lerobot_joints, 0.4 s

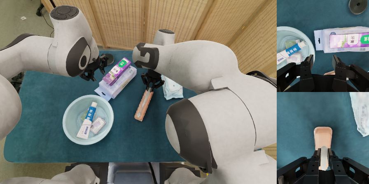R joints 24 25 -10 -117 20 119 -24, 472 -82 80, -40 14 -91, -35 -94 1, 14. L joints -4 -11 -6 -138 -2 126 -101, 456 167 256, 0 0 -100, 73 -68 0, 42. Camera 140 -24 854, 37 1 -93, 3 -100 0
{"right_j1.pos": 23.9, "right_j2.pos": 25.1, "right_j3.pos": -10.0, "right_j4.pos": -117.3, "right_j5.pos": 20.2, "right_j6.pos": 119.2, "right_j7.pos": -23.7, "right_grip.pos": 17, "left_j1.pos": -4.4, "left_j2.pos": -11.4, "left_j3.pos": -5.9, "left_j4.pos": -138.0, "left_j5.pos": -1.6, "left_j6.pos": 126.5, "left_j7.pos": -101.3, "left_grip.pos": 49}

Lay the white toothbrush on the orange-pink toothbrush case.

{"right_j1.pos": 23.1, "right_j2.pos": 28.4, "right_j3.pos": -9.1, "right_j4.pos": -116.8, "right_j5.pos": 21.4, "right_j6.pos": 122.3, "right_j7.pos": -25.2, "right_grip.pos": 0, "left_j1.pos": -4.4, "left_j2.pos": -11.4, "left_j3.pos": -5.9, "left_j4.pos": -138.0, "left_j5.pos": -1.6, "left_j6.pos": 126.6, "left_j7.pos": -101.3, "left_grip.pos": 50}
